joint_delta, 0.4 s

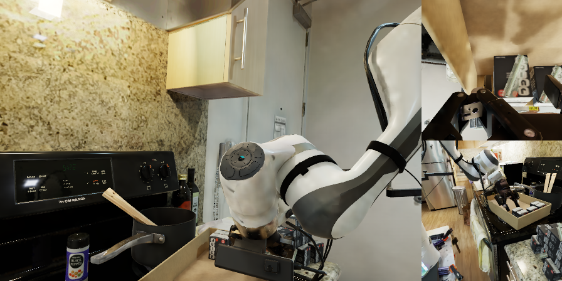R joints 10 1 0 -136 -54 117 132, 485 -74 59, 6 -71 -70, 100 8 0, 64. Camera 330 532 325, 46 -89 0, -89 -46 5

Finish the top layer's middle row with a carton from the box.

R496495502493499505500499
